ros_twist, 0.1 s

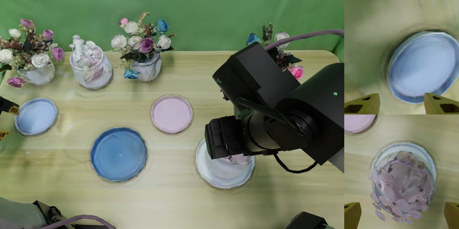R 184 -114 160, 29 5 -95, 19 -98 1, 76. L 256 415 62, 24 -12 -96, 89 -36 27, 40. Camera 1 2 589, 48 2 -88, 3 -100 -1

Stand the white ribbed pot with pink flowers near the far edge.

right_twist: {linear: {x: 0.029, y: 0.013, z: -0.098}, angular: {x: 0.00, y: 0.00, z: 0.00}}
right_gripper: {position: 0.076}
left_twist: {linear: {x: 0.000, y: 0.000, z: 0.000}, angular: {x: 0.00, y: 0.00, z: 0.00}}
left_gripper: {position: 0.040}
